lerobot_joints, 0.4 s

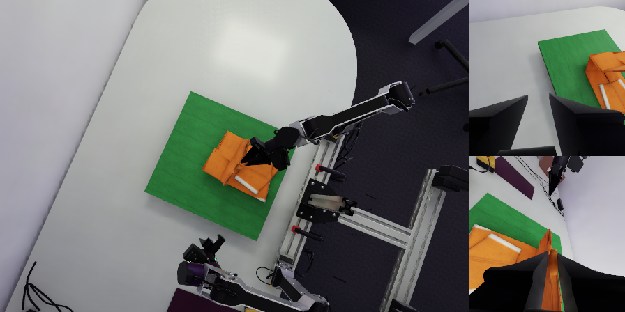R joints 41 68 46 -5 -6 -61, 278 -25 255, 60 66 -45, 65 -7 76, 12. L joints 5 79 74 -59 10 21, 326 283 231, 45 -14 -88, -33 -94 -2, 37. Camera 295 61 1222, 3 -9 -100, -93 -36 1
{"right_j1.pos": 41.5, "right_j2.pos": 68.0, "right_j3.pos": 46.5, "right_j4.pos": -4.8, "right_j5.pos": -5.9, "right_j6.pos": -61.0, "right_grip.pos": 13, "left_j1.pos": 4.5, "left_j2.pos": 79.3, "left_j3.pos": 74.3, "left_j4.pos": -58.6, "left_j5.pos": 9.9, "left_j6.pos": 21.3, "left_grip.pos": 42}

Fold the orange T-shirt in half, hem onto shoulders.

{"right_j1.pos": 52.3, "right_j2.pos": 62.1, "right_j3.pos": 31.8, "right_j4.pos": 4.2, "right_j5.pos": 3.2, "right_j6.pos": -56.7, "right_grip.pos": 0, "left_j1.pos": 4.5, "left_j2.pos": 79.3, "left_j3.pos": 74.3, "left_j4.pos": -58.6, "left_j5.pos": 9.9, "left_j6.pos": 21.3, "left_grip.pos": 40}
